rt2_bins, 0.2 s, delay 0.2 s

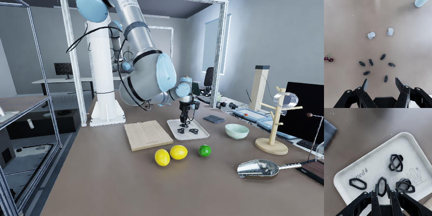R 500 -358 26, 0 -1 -100, -65 -76 0, 31. L 362 314 197, 0 0 -100, -2 -100 0, 88. Camera 49 -1247 464, 29 91 -31, 95 -31 0

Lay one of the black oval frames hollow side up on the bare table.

0 127 129 134 128 128 128 255 128 128 128 128 128 128 1
